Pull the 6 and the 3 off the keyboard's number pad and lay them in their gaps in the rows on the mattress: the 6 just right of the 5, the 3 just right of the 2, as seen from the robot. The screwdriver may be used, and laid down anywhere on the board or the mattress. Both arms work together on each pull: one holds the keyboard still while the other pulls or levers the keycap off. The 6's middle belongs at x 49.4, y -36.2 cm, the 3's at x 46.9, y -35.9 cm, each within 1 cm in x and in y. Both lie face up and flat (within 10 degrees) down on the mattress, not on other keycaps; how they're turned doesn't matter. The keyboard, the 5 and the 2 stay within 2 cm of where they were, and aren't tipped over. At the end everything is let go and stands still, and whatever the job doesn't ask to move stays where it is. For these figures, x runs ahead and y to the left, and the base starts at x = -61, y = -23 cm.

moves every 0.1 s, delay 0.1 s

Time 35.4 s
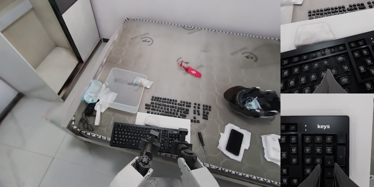C558 R554704298506585552599500488020e577640166 L520703307527560575594502465000e438644185 E500558

R501503502 L506504501497501500500
R503504501 L506506500496501500500
R501503501 L505505500
R501502501e509503504 L502502502
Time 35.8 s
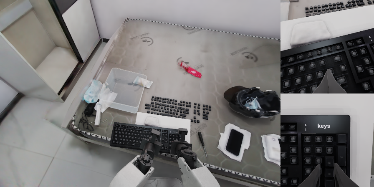C558 R554704298506585552599499489020e580640167 L521704307527563573593502463000e438645187 E500558

R501501502e509503504 L502501502
R502501502 L502501501
L502501501
R499502500 L501501501
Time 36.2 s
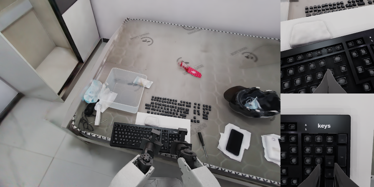C558 R554704298506585552599499489020e582640168 L521704307527563573593502463000e438645187 E500558

R499502500
hold
L501502500
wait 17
R501503501 L500504500
R501503502 L499507500
R501504502 L499508500
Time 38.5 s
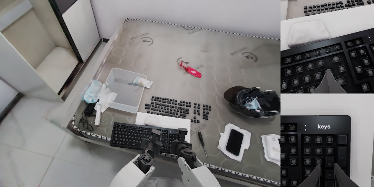C558 R554705299506585552599499489020e582641168 L522705307527564572593502463000e438645187 E500558

R501503503 L500508500
R500503501e511503506 L501505501
R500503501e513503507 L501504501
R503503503 L501505501
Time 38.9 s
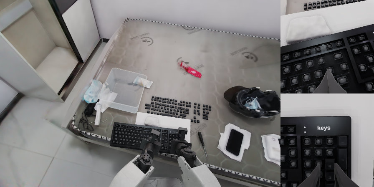C558 R554705299506585552599500488020e583641169 L521708307527564572593502463000e439645187 E500558

R503503502 L500507501
R500502502 L501507500
R500502501 L501505500
R500502500e508502504 L502505500
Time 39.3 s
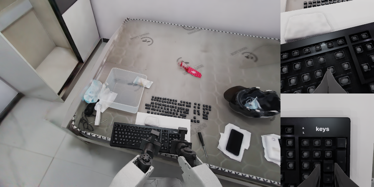C558 R555706300507585552599499489020e586641171 L521710307527564572593502463000e439645188 E500558

Re509502504 L501506500
R502501501 L501508499
L501509499
R500500500 L500500500
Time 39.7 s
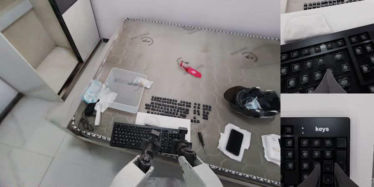C558 R555706300506585552599499489020e587641171 L522710308527562573593502464000e439646188 E500558

L500500500500500500500
hold
hold
L500504499
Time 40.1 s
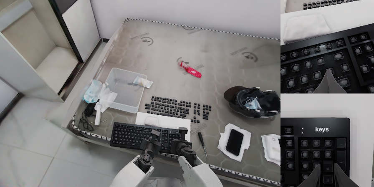C558 R555706300506585552599499489020e587641171 L522710308527563573593502463000e439646188 E500558

Re501500500 L499504498e494500504
L499506497
L500505498
L497504500
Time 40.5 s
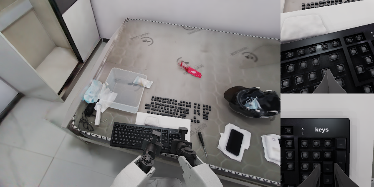C558 R555706300506585552599499489020e587641171 L523710307528562573593500463000e439646189 E500558

L497504500
L498504500
L498503499
L499503500
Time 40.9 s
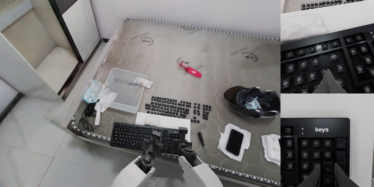C558 R555706300506585552599499489020e587641171 L523710307529562573593500463000e439646189 E500558

L499503500
L499503500
L499503499
L500502499
L499503499
L499503500
R500502500 L500502499
L500502499
L500502499
L499502500
L499503499
L500503499
L500502499
L499502499
R500502500 L500503499
R500503500 L500502499
R500503500 L500502500
R500503500 L500502499
R500504500 L500503499
R500505501 L500503499
R500505500e507502504 L499503499
R500504500e508502504 L499502500
R502505501 L500502499
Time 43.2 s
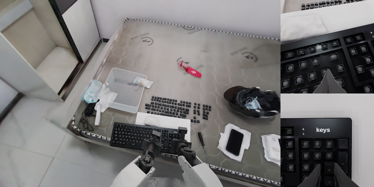C558 R554707300506585552599500489020e588641172 L523710307529562573593500463000e439646189 E500558

R502506501 L500503499
R501505501 L500502499
R500504500 L500502499
R501505500 L500502499
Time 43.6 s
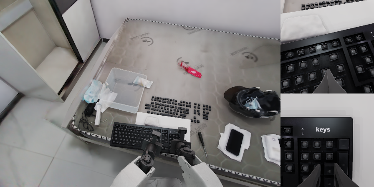C558 R555708301506585552599499489020e589641173 L523710307529562573593500463000e439646189 E500558

R501506500 L500503499
R501505500 L500503499
R501504500 L500502499
R501504500 L500502500
